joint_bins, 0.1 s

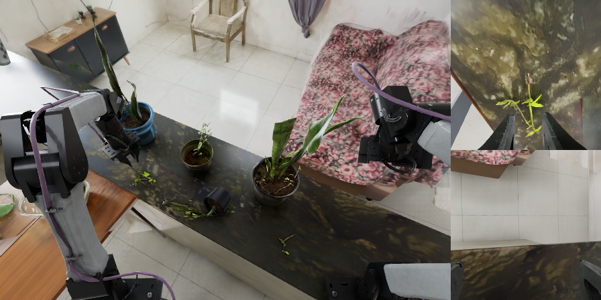R joints 0 81 67 -61 32 17, 288 -398 201, 23 -53 -82, -42 -81 41, 89. L joints 8 123 93 -67 5 -39, 376 348 64, -10 -10 -99, 74 -68 0, 20. Camera -42 41 692, 59 0 -80, -1 -100 0

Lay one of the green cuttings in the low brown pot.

128 128 128 128 128 128 255 128 130 127 131 128 127 52
